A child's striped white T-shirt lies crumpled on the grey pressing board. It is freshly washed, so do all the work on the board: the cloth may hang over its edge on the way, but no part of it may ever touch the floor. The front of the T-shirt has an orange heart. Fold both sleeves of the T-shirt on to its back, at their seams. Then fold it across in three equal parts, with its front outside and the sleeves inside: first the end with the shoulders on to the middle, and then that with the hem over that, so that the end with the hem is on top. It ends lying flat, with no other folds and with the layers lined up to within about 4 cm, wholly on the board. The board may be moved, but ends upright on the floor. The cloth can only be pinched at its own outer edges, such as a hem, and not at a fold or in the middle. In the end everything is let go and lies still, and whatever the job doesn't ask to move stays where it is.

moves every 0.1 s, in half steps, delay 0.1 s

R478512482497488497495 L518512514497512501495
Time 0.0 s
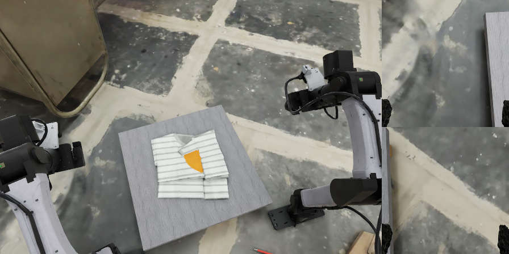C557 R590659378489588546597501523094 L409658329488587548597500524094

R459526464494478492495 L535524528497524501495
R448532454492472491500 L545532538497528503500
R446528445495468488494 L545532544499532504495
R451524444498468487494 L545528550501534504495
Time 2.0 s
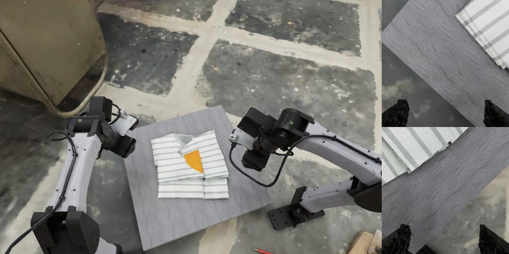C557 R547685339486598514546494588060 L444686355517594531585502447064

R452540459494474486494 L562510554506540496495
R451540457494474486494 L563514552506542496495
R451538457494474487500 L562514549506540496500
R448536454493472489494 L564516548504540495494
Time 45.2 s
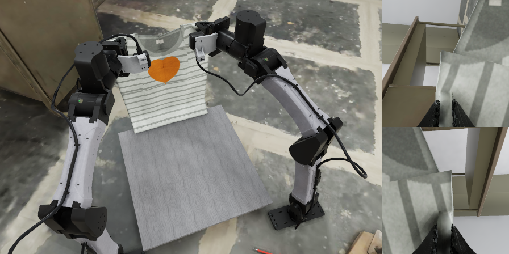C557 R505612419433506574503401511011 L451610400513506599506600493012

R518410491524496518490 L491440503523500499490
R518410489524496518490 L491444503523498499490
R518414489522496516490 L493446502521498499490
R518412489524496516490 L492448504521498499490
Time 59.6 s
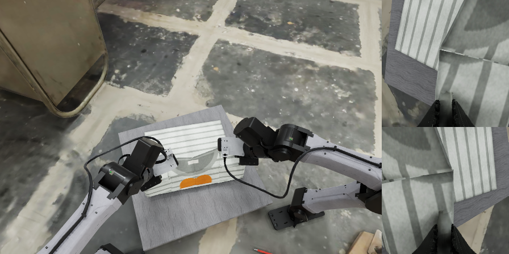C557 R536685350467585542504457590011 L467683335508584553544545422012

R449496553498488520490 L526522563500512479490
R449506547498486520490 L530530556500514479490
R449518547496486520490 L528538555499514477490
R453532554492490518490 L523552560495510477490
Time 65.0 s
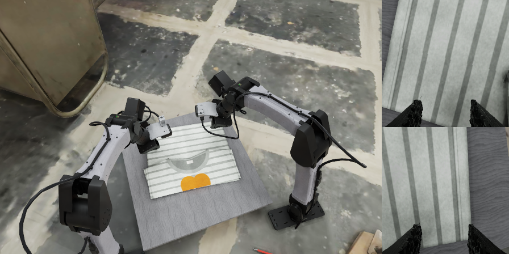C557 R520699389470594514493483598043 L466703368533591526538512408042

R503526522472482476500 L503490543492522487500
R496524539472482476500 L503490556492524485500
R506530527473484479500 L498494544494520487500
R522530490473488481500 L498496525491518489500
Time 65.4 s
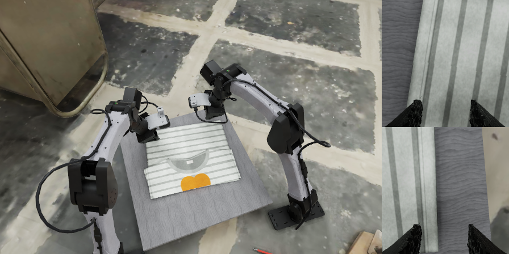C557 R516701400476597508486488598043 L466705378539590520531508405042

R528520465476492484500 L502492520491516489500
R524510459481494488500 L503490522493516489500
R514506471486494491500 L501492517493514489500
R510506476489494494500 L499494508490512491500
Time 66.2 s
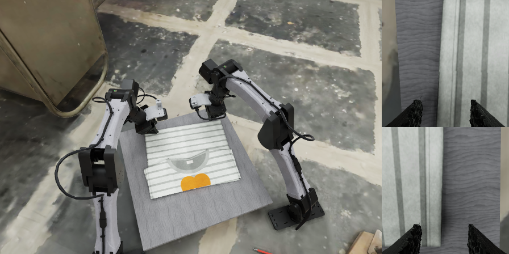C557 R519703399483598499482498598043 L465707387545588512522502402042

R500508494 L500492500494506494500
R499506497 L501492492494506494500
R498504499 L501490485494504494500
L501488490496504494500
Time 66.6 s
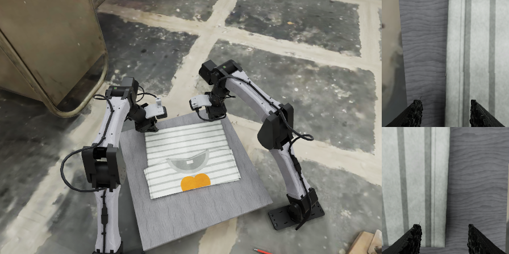C557 R520704398483599497482500598043 L465707388547588509520500402042

L500490494497502495500
L499490496
L499492496
L499494496
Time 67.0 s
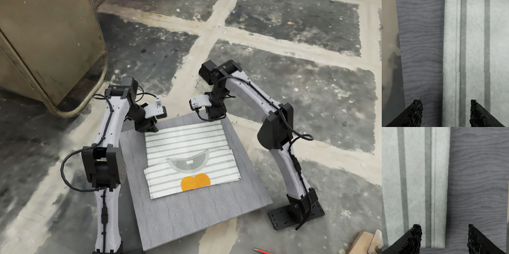C557 R520704398483599497481500598043 L465706387548587508519499402042

L501498498
hold
hold
hold
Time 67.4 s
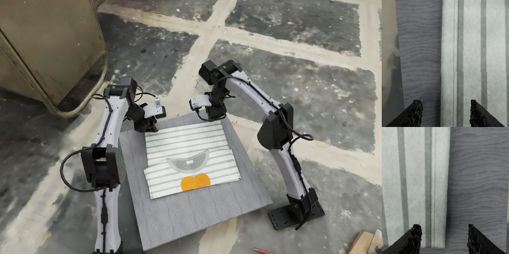C557 R520704398483599497481500598043 L465706387549587508518498402043

hold
R498512499500500500489 L499512502500500500490
R499524497500500500489 L501524504500500500490
R498532499500500500494 L501534504500500500494
R496520507505502504500 L501540504
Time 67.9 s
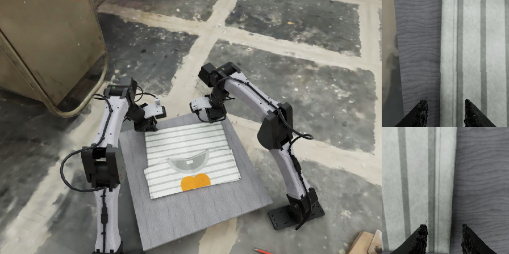C557 R521709396486599493482504598033 L465707387549587507518497402033

R489500515510502508500 L499532508
R489494515512502508500 L501522511506500500500
R489492513512502508500 L500516513508500501500
R492496512510502508500 L501516511506500500500
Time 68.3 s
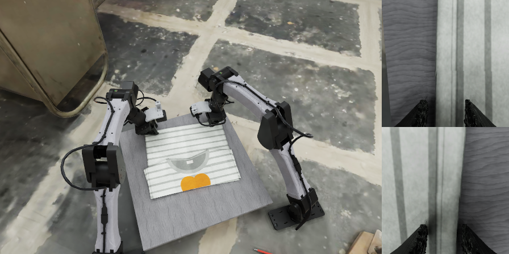C557 R521713396487599492482506598033 L465712386549587505518495402033

R492498512509502505500 L501512511508500501500
R492502512509502505500 L499514508506500502500
R492502510507502504490 L500514506508500502489
R493502508507502504490 L497514503506500506489
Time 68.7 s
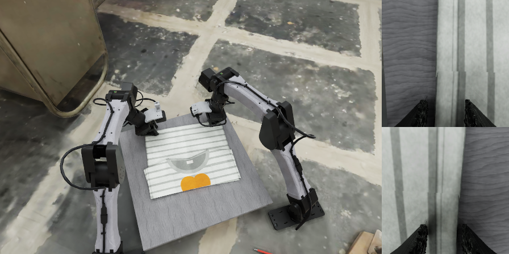C557 R521713396486599493482505598030 L465713386551586504519493402031

R492502512509502505472 L496514507508500507472
R494502513508502502475 L494514511508500509475
R497506510506502502490 L493516508507500511490
R498504508506502502490 L493516502503500511489
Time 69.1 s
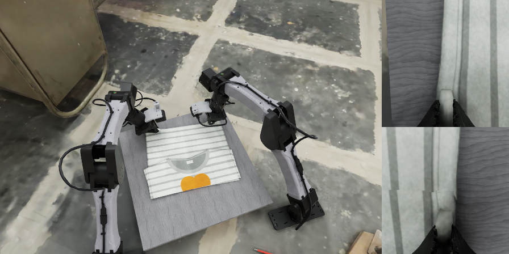C557 R521713396484599494482503598011 L465712387553585507519496402012

R498504508506502502490 L494516500503500511489
R498504508 L493516496501500511490
R498504508 L493516496499500510490
R498504506 L493514496499500510490
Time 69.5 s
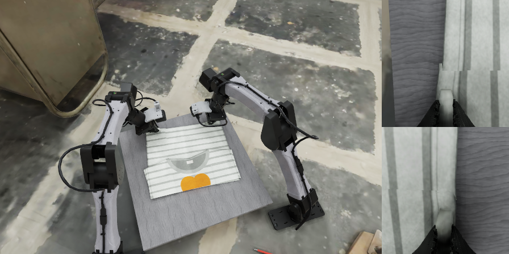C557 R520713396483598495482502598011 L466712388553585508519498402012

R501504504 L495514496497500510490
R502504501 L493514496498500508490
R502504501 L493514496498500508490
R502504501 L493514496498500508490
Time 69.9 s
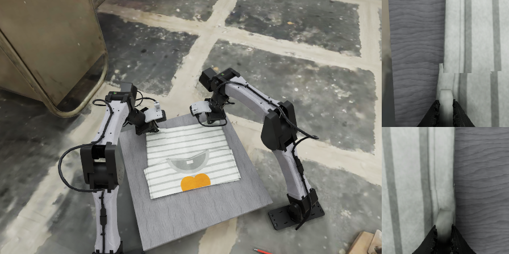C557 R520713397483598496482501598011 L466712388552585509519498402012

R502504501 L493514496498500508490
R502504501 L493514496498500508490
R502504501 L493514496498500508490
R502504501 L493514496498500508490
R502504501 L495514496498500508490
R502504501 L495514496498500508490
R504476495509500499490 L495486490505500510490
R505446491516500501490 L494456486515500511490
R508404482527502502490 L497414476525500512490
R505360478539502504490 L500374468532498512490
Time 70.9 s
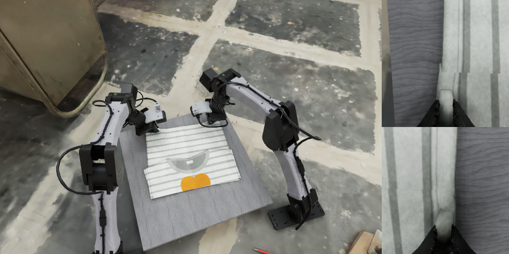C557 R521712396483598497481500598011 L465712386550586510518501402012

R505326466549502510490 L507338466546498508490
R505354477543502510490 L510356482541498503490
R512364468544504508490 L512356475544498502490
R517378461544508506490 L514368463544498502490
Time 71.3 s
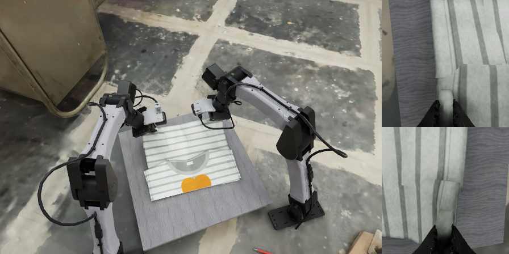C557 R521694389479597511479484597011 L465696379544587521516515402012

R521376442546508507490 L516370438545496504490
R519376435548508509490 L520368433547498503490
R520380439546508513490 L522374440548496501490
R522400446544512512490 L518394445545496498490
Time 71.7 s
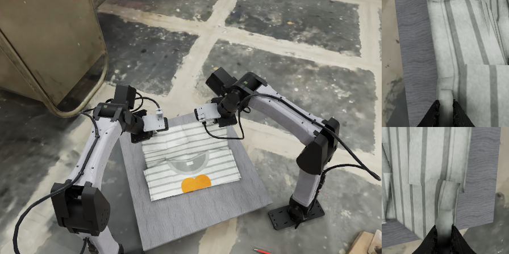C557 R523682377478594525477470593011 L468683367541585533514530406012

R517430472535512509490 L512426470533494496490
R516444470536512512490 L511442466535494497490
R517452461540514513490 L514448456539494498490
R520450444544512514490 L518448437542496499490
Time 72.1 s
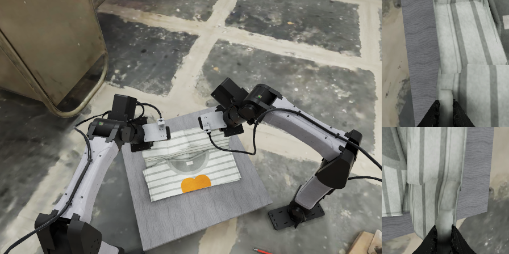C557 R525677367477591535477460589011 L469679357539582541513540409012

R517448440544512519490 L520442437547496496490
R519456447545514523490 L518450445548494495490
R520470450543516522490 L515466446544492493490
R514468477536518520490 L511464474536492493490
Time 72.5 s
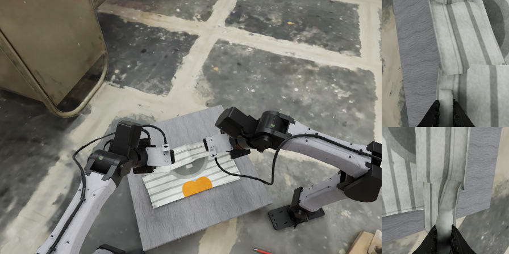C557 R528679352475585546474449582011 L472680342537578551508552415012

R509474484536518524490 L511470478539490491490
R508484482540520526490 L513480479543490491490
R514500464542516526490 L515496459545492491490
R506480481536516526490 L511474480542492488490
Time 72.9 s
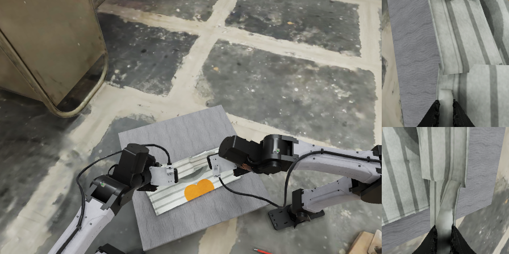C557 R530685342475580555474440575011 L474686332535574557505560420012

R505478491534518530490 L509470490542490486490
R504484487536518533490 L511478491543488484490
R509500473536516531490 L514496475542490486490
R506508483534516530490 L511498485540490486490
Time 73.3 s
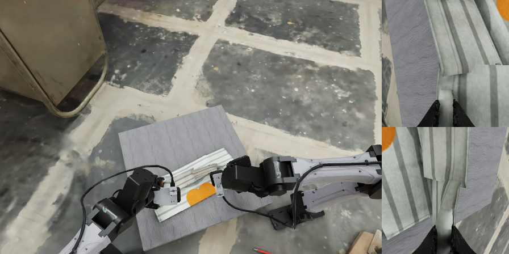C557 R532691335473573563474431568011 L475694324535568565501569427012

R500502500533518534490 L506490506539486483490
R496498511529518533490 L505486516536486480490
R492492512528514530490 L507482517531488481490
R487488513524512529490 L508478515527492481490
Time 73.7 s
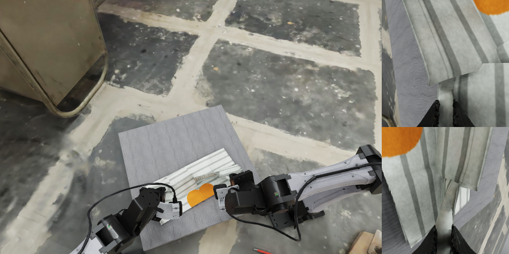C557 R534700331471565570478424561011 L476702321533560573500577436012

R487486513524510524490 L510474516525492481490
R490484511520510523490 L510470516523494480490
R490478511517508520490 L510466514521494481490
R494482511515508518490 L509468511518496483490
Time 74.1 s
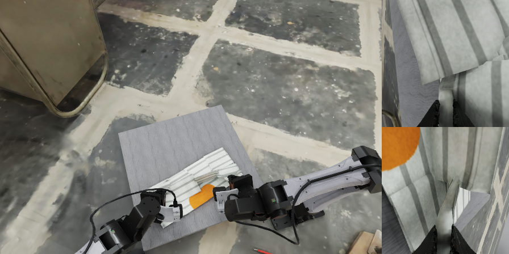C557 R533702331469559575483419557011 L476705321532555577501581441012

R495486509517506514490 L510472509518496485490
R498492508517506512490 L508478507517498487490
R498494506515506511490 L509480505517498487490
R500492506511506510490 L506478506514498488490
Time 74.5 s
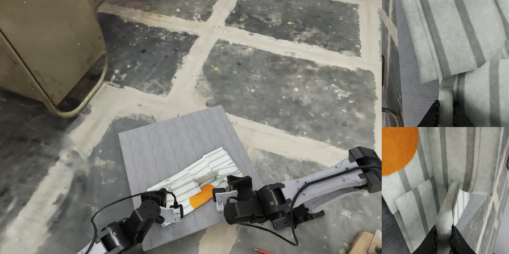C557 R533703332468555577486417553011 L476705322533551579503583445012

R502490507510506509490 L505478504511500491490
R503488505508504507490 L505478504507500492490
R504488506506504506490 L505480504507500492490
R503488505506504506490 L505480504507500492490
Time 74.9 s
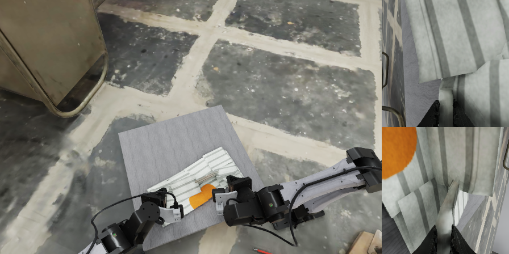C557 R532704332467553578487415552011 L476705322533549581505585447012

R504488506506504506490 L506480502507500492490
R503488505506504506490 L504482501506500494490
R501488504505502504490 L504484501504500493490
R501488504 L503486503504500495490
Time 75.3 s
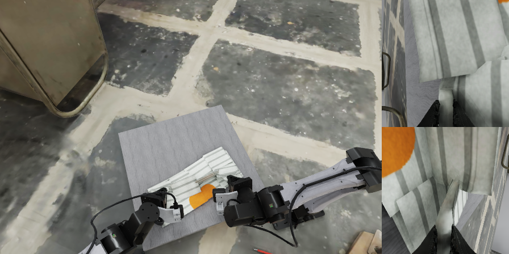C557 R533703332468551579489415551011 L477704322534547581506585448012

R499490504 L503490503
R499490502 L503492503
R499492502 L501492503
R499492502 L501494503
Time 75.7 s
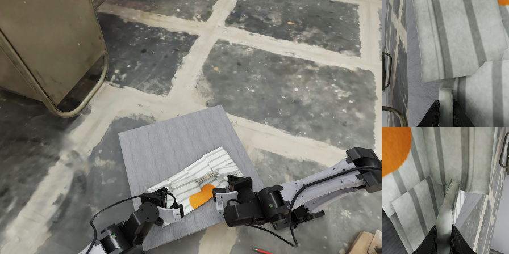C557 R533703332468550580489414550011 L477704322534546582507586449012

R500494500 L501494503
R500494500 L499496502
R500494500
R500496500
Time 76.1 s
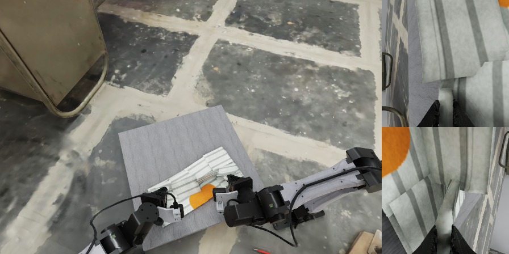C557 R533703332468550580490414550011 L477703322535546582507586449012

hold
hold
hold
R500492500500496500490 L504476493500496500490
R499484502500494500490 L506452487500492500490
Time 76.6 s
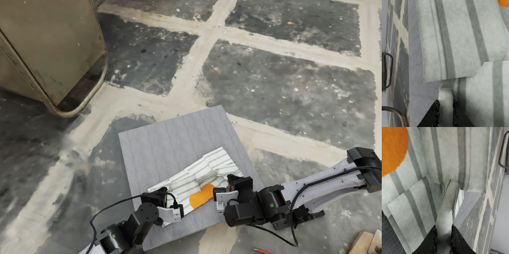C557 R533702332467550580490414550011 L477703322535545582507586450012

R501478503500488500490 L507430479500486500490
R503480503501484498490 L503420478499480497490
R502486501499482496490 L494434481497474501490
R496496499499486496490 L483458488497474503490
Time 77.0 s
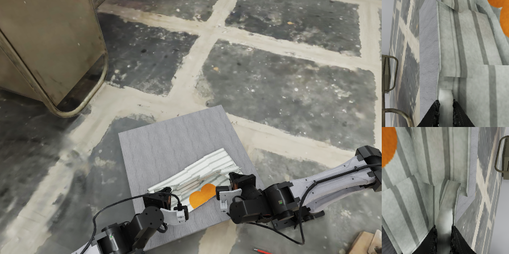C557 R534698333462548579490413548011 L481692318536543583510587451012

R492504498497484495490 L481480488496472507490
R492508498495482496490 L482490484498472506490
R494506498494482498490 L489486482499472504490
R490502497494482500490 L487482487501472503490
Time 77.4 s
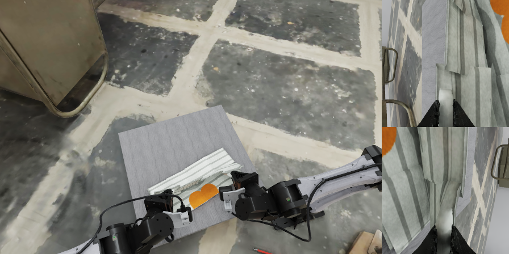C557 R535696333459548578485412546011 L483689314530545584512586450012

R487504496494484500490 L485480493504472501490
R487508496494484500490 L483480493504474501490
R485506493494484500490 L486480491506478502490
R485506493493484502490 L486478491506478502490
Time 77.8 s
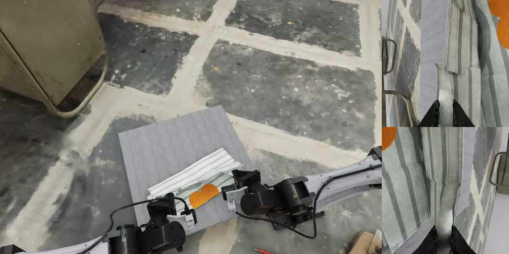C557 R536695333455548575482412545011 L484688312524546585515585450012

R483504493493488502490 L485480495506482502490
R485506495493490502490 L483482501506484502490
R483508494493492502490 L482482505508488502490
R483508494492494504490 L486482506507490504490
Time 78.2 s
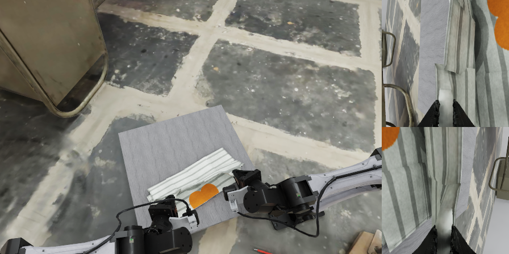C557 R536695333453548574479413544011 L484688310519547586518585450012

R483506493492494504490 L488482505507492504490
R485506493492494504490 L488482505507492504490
R487506494494496504490 L491486503505494504490
R490506497495496503490 L493492502504496506490
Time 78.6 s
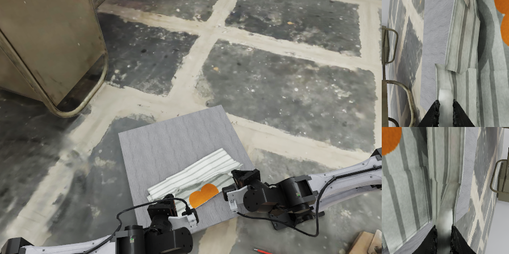C557 R535695333451549572479413545011 L483687311517546587519586452012

R494504498 L496496501
hold
hold
hold
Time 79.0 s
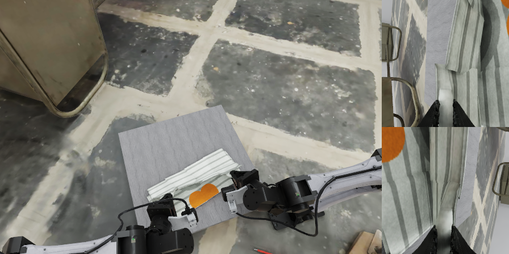C557 R534696333450550570479414546011 L482686311515544588518587454012

hold
hold
R504500493502496501490 L510516482499494497490
R509502486502490501490 L518530464499488497490
R510506482502486501490 L521546456499484497490
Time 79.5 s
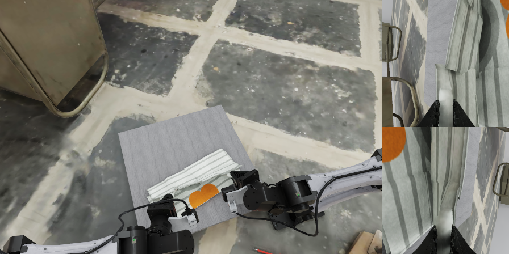C557 R535696333449550570479414546011 L483686309515544588519586453012

R507510479500484500490 L508554463500480500490
R502512480501484498490 L493546475501480496490
R499516483501488498490 L487530487502482492490
R496516486500492500490 L487526494502486492490
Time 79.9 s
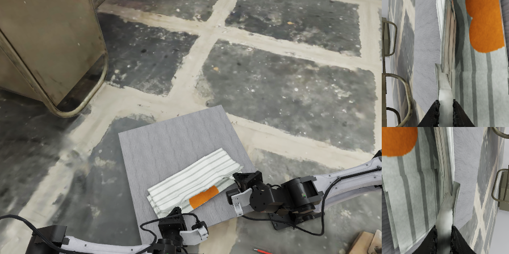C557 R537698331445550568477414545011 L488695303509546588519586453012

R495516488500494500490 L486526498503490497490
R495512490 L488526498504494501490
R493506489 L485522501503496505490
R493506489 L483524501502498507490
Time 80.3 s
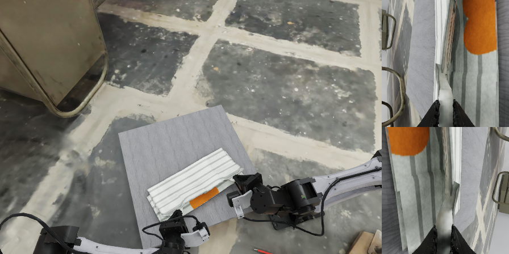C557 R537701331445550567475414544011 L489698301508545589526585455012

R495508490 L483528501502498507490
R497512491 L484532499503498509490
R497512491 L485536499503498509490
R494508492 L485530499502500507490
